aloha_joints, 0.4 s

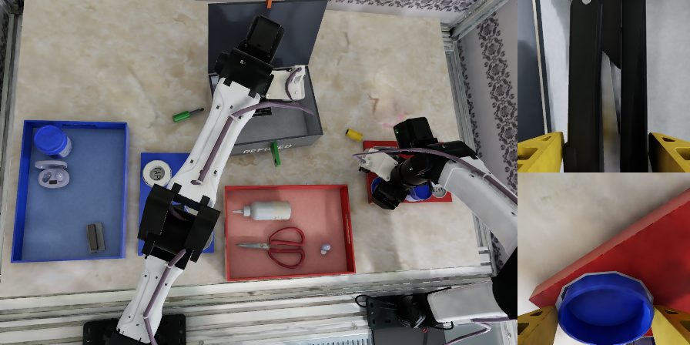R joints 7 102 63 -54 3 -47, 290 -279 28, -4 -8 -100, 81 -58 1, 60. L joints -22 135 131 -63 10 61, 486 46 125, 27 -31 -91, -96 -8 -26, 52. Camera 153 202 860, 20 -19 -96, -5 -98 19
[-0.391, 2.365, 2.292, -1.098, 0.177, 1.065, 0.56, 0.128, 1.789, 1.104, -0.939, 0.060, -0.819, 0.64]

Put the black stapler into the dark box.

[-0.390, 2.396, 2.216, -1.028, 0.176, 1.066, 0.12, 0.128, 1.781, 1.111, -0.963, 0.059, -0.819, 0.76]
